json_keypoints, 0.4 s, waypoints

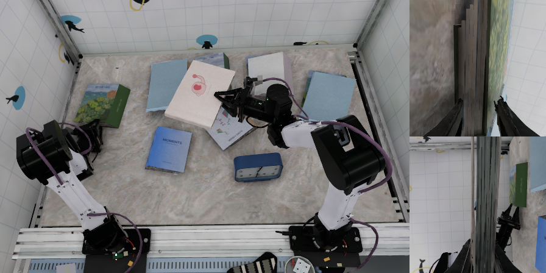R 378 -10 198, 42 91 -3, -3 -2 -100, 15. L 398 424 28, 93 -13 -34, 34 5 94, 29. Camera -172 -7 943, 49 5 -87, 0 -100 -5
{"right": {"points": [328.5, -119.5, 201.6, 378.8, -10.0, 216.0, 377.9, -10.6, 180.9]}, "left": {"points": [285.8, 439.7, 68.0, 406.2, 424.9, 50.9, 389.2, 422.4, 4.6]}}

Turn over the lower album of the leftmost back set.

{"right": {"points": [328.6, -119.5, 201.8, 378.7, -10.2, 208.4, 378.1, -10.5, 188.4]}, "left": {"points": [296.5, 441.8, 67.9, 415.8, 426.7, 49.0, 402.3, 424.1, 10.3]}}
